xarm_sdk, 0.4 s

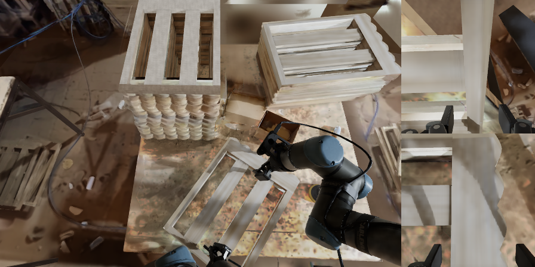R 435 7 45, 20 28 -94, 82 -57 0, 82. L 127 217 51, 28 41 -87, -82 57 0, 53. Camera 193 206 832, 41 3 -91, 3 -100 -2
right.set_servo_cartesian([435.2, 7.3, 44.8, 179.8, -20.0, 55.2])
right.set_gripper_position(792)
left.set_servo_cartesian([126.8, 217.5, 51.2, 179.7, 30.0, -125.1])
left.set_gripper_position(510)

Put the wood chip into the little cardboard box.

right.set_servo_cartesian([438.2, -58.7, 82.2, 184.3, -15.3, 38.8])
right.set_gripper_position(789)
left.set_servo_cartesian([126.4, 217.1, 103.6, 179.9, 30.0, -125.0])
left.set_gripper_position(509)
